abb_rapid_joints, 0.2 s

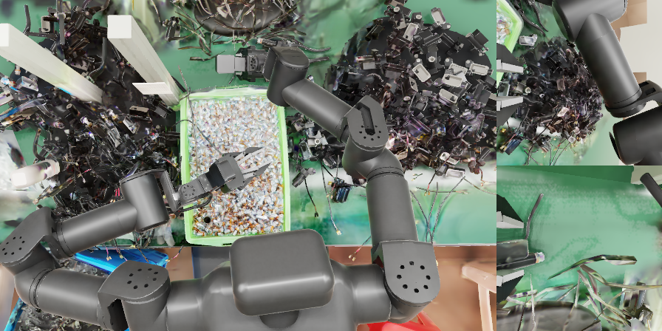R joints -65 -6 87 -49 -18 29 33, 582 24 45, 30 35 -89, 95 -8 29, 48. L joints -34 69 -70 -145 51 17 6, 280 -4 258, 35 -86 -37, -93 -38 0, 28. Camera 190 36 1321, 7 -1 -100, -8 -100 0
T_ROB_R: MoveAbsJ [-64.8,-6.4,87.2,-49.0,-18.0,29.3,32.7], vmax, fine, tool0;
T_ROB_R: g_MoveTo 47.8;
T_ROB_L: MoveAbsJ [-34.5,68.8,-69.9,-144.9,50.6,17.5,6.3], vmax, fine, tool0;
T_ROB_L: g_MoveTo 27.6;

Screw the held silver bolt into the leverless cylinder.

T_ROB_R: MoveAbsJ [-65.9,-8.6,86.9,-53.9,-18.6,32.5,33.0], vmax, fine, tool0;
T_ROB_R: g_MoveTo 48.1;
T_ROB_L: g_MoveTo 27.8;
